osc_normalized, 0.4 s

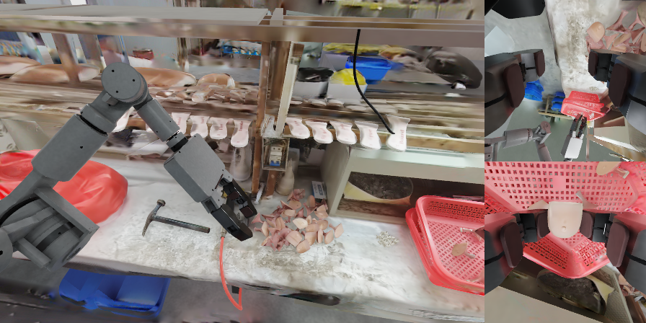R 471 -709 153, 25 6 -97, -46 88 -6, 45. L 470 -17 173, -24 -60 -76, 97 -21 -13, 78. Base. Camera 56 3 701, 80 0 -60, 0 -100 1

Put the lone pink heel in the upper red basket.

[-0.277, -0.387, -0.356, -0.126, 0.281, 0.124, 0.12, 0.000, 0.000, 0.000, 0.000, 0.000, 0.000, -0.58, 0.000, 0.000, 0.000]
